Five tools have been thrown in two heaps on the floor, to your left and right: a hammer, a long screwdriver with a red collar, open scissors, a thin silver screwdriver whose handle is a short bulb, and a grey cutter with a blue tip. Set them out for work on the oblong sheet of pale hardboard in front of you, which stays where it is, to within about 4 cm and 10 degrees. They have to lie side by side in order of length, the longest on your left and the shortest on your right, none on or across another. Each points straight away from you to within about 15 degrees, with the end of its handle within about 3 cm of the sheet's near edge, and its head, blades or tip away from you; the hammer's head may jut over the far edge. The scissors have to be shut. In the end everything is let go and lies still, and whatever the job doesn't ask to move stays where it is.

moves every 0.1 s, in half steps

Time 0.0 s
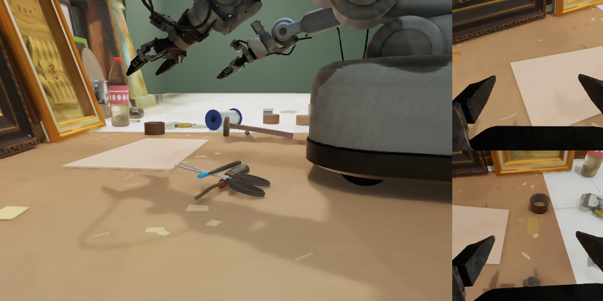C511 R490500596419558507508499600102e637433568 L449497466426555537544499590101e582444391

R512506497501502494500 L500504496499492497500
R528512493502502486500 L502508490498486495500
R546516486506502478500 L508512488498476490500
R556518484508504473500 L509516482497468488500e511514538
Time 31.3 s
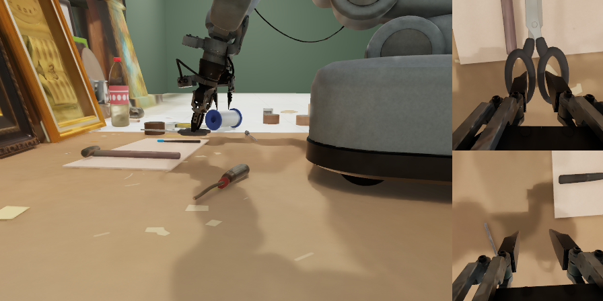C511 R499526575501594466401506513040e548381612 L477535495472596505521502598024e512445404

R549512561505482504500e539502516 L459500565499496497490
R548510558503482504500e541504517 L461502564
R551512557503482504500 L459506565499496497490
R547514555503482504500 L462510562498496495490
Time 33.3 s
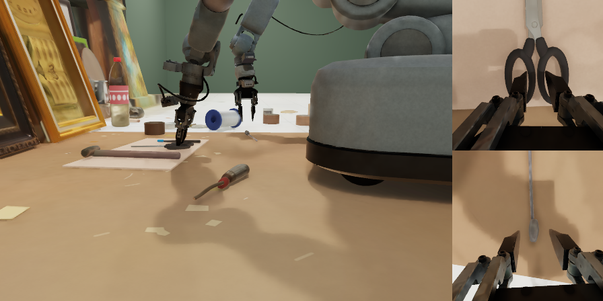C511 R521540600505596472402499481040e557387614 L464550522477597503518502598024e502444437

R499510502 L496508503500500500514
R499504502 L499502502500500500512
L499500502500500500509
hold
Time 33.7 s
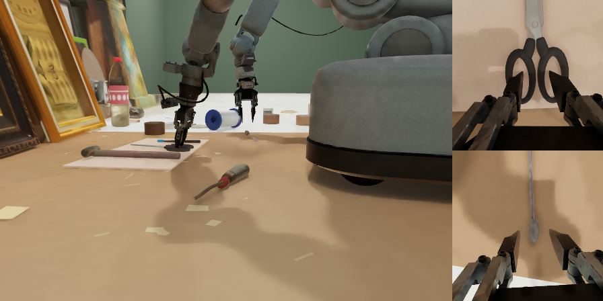C511 R521541600505596472402499481040e557388614 L463551522477597503518502598034e502444438

hold
hold
R498514499 L501488503
R499528497 L504476502
R502540496 L504460500
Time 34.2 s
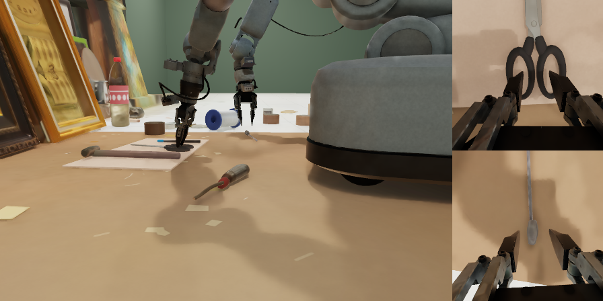C511 R520544600504596472402499481040e555391613 L464548521477597502518502598034e502444437

R504546502 L504454497
R504542502 L509450491503492499500
R503536504 L514448480502484496500
R501520503500500500460 L519454469502480496500
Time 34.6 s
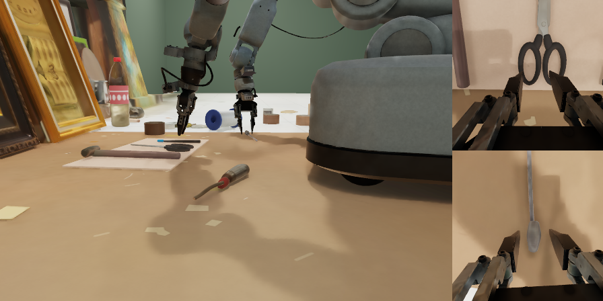C511 R520552599505596472402499481034e552397610 L466538517478598500510502599034e501444431

R501508503500500500460 L521456465502476496500e493494459
R501502503500500500472 L523458460501476494500e490490460
R500502500500500500482e510506502 L517456459502478496500
R500496500500500500481e511500505 L516456461502476496500
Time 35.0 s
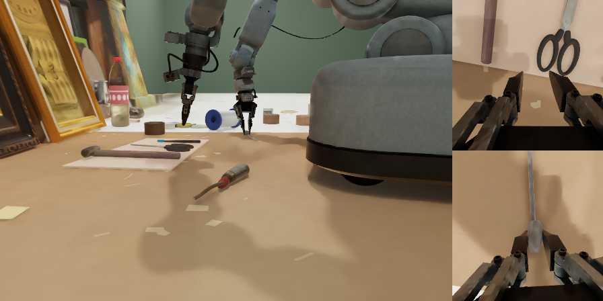C511 R520552600505596472402499481019e552398610 L470530509482598497492502600034e501443423

R500492500500502500481 L523458460503474495500
R502470501 L522456462503474495500e485482457
R501450503 L522458457503476495500e477474456
R501440503 L512456459501478498500
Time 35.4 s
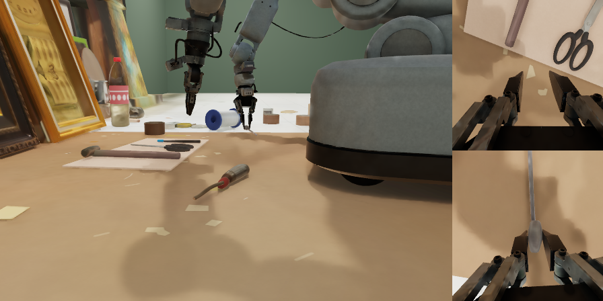C511 R520546600505596472402499482019e556393613 L475522500486599494473502596034e499440415

R501438498 L518460462502478496500
R501450498 L516466470502482496500
R499462497e532478513 L508472473500488500500e464458472
R503480499e523490508 L504484486
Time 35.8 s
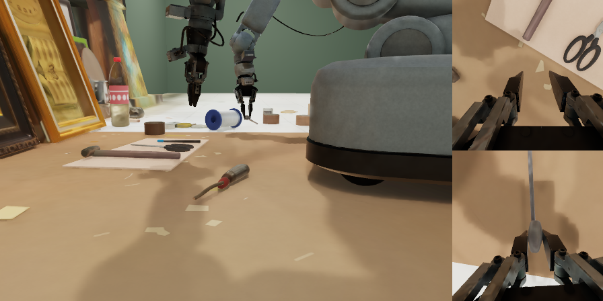C511 R521537600505596472402499481019e561386616 L478516494489599494461502592034e494434409

R499492497 L499494497
hold
hold
hold
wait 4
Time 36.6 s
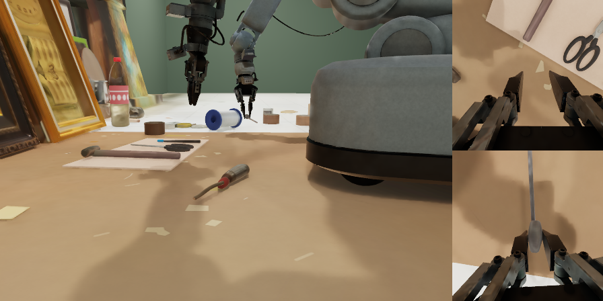C511 R521536600505596471402499482019e562386616 L478516494489599494462502592034e493433408

R494500493500506500490 L509504482501492498514
R487500485500514500490 L517508464501486498514
R476498467500526500490 L527514447502482496510e503480451
R469500457500534500490 L532514442503480495500e502474444
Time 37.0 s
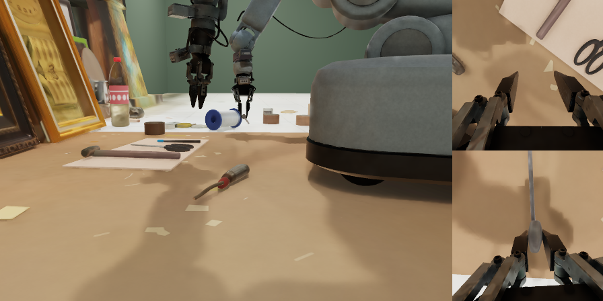C511 R517536596500596472400499496019e562386616 L482518486492599494451501587047e495431401

R467500447497538501490 L529514434499480497500
R465500448497538501490 L533514438502480496500
R467500449497538501490 L538516438503480495500
R465498448497538501490 L532516436502478496500
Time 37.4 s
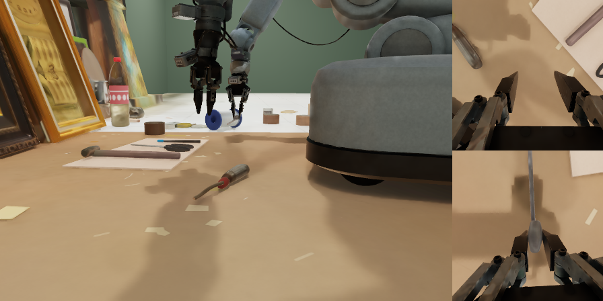C511 R509536587492596473403499526019e563388616 L488521472495600494438502579047e500428389

R467498449498538499490 L535516439504478497500e533482440
R465500448498538499490e510522498 L536516437504478495500e537480440
R464500445497536501490e510526498 L535516435502478496500
R464500445497538501490 L534516437502478496500
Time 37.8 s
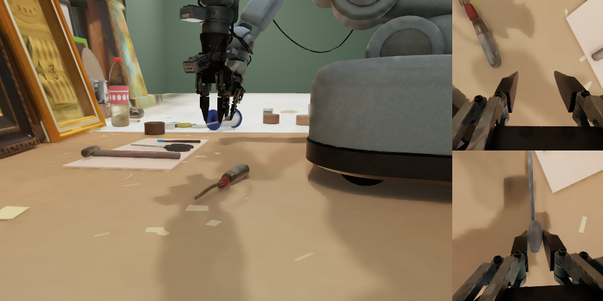C511 R501536578484596476415499553019e564391615 L494524460498600496426501567047e508424377

R465500448500538500490 L537516440504480495500
R463500443499536502490 L534516437504478497500
R464498441497536501490 L533520438502480496500e561488454
R466500444497538501490 L531522444502482496500e563492461
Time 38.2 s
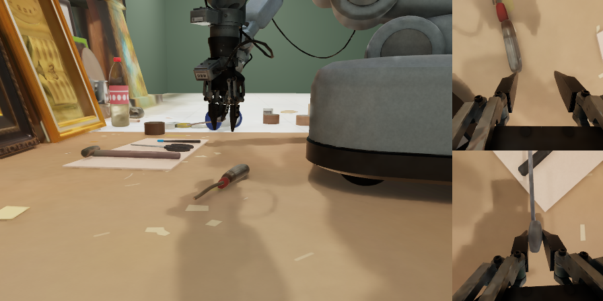C511 R493536569478596482434498575019e563396614 L501528448500600498417501556047e517420367

R464500445497538501490 L525520456502484496500
R466500444498536499490 L520518463501488498500
R464500445497536501490 L514522469500490500500
R464500445497538501490 L515526467501490498500e544506485
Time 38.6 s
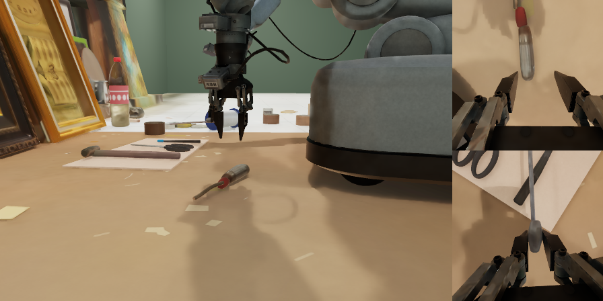C511 R486536560473596489459499591019e560404610 L504531441501600500413501549047e524418362

R467504447498538499490 L512526475501492498500e546512491
R464504445500538500490e463538470 L509524480499492497500
R464508445500538500490e458536467 L505520489
R465510448499536502490 L503518493
